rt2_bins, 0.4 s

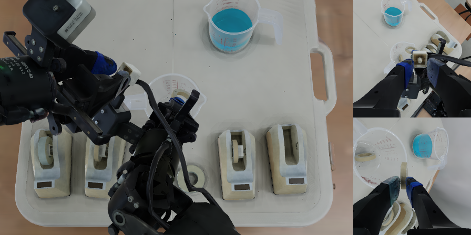R 354 7 137, 77 -17 -62, 47 -49 73, 6. L 335 66 305, 40 -63 -66, -71 -67 20, 17. Camera 157 -10 733, 29 3 -96, 0 -100 -3

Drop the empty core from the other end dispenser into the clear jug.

0 133 136 125 173 156 113 255 76 167 134 92 93 124 255
